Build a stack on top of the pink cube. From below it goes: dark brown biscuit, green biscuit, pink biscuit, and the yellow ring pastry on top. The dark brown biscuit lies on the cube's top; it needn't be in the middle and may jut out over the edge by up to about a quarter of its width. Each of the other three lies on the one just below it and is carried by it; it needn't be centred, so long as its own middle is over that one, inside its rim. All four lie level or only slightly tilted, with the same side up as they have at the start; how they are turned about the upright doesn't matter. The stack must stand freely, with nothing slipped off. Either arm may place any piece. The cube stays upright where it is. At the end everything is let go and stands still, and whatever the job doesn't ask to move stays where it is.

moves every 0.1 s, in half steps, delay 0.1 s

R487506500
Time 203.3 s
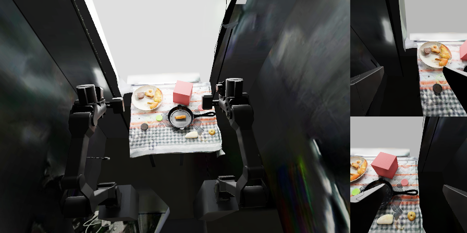C558 R551672385494564577600500508085 L426673379496563577600498507087

R474508500500498500500
R445524498496494498500
R424536496494492499500
R398556496490488497494
R388564496488484497494
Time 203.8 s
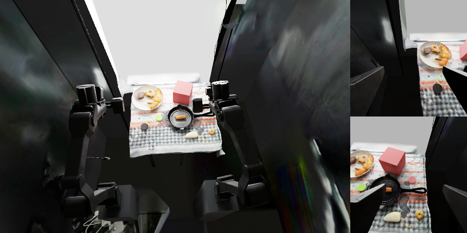C558 R536679385491567574599498513081 L426673379496563577600498507086

R379566495486480495492
R381568494483480495500
R381568494483478495490
R382568496483478495500
R382570496483478495492
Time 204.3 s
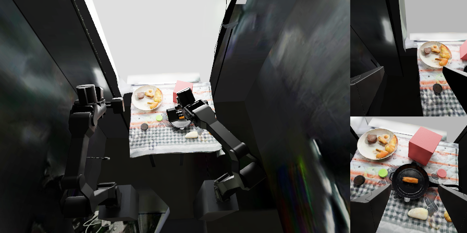C558 R507697383482577561595496532065 L426673379496563577600498507086

R381570494483478495500
R384570494485478497500
R384570494486478495500
R384572494488480497500
R387574495488482497500
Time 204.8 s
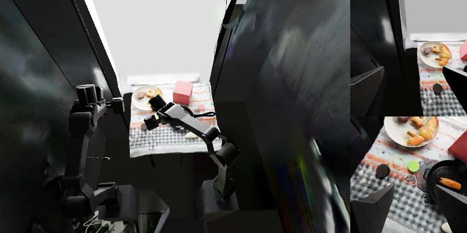C558 R481714381476585548588497548059 L426673379496563577600498507086

R399568495490486497500
R415562495493490498500
R445546498496494498500
R466532499
R487514500
